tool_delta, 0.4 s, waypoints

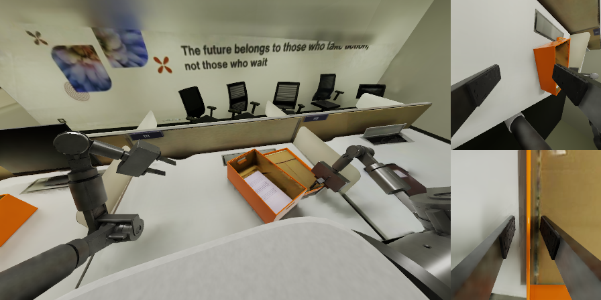R 556 726 452, -24 97 -8, -33 -1 95, 35. L -289 459 413, 58 75 31, 74 -65 20, 77. Base. Head -14 40. Camera 756, -1 64 76, 100 2 0

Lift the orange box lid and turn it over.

R498500507500500500465 L500500500500500500499 B500500500 E500500
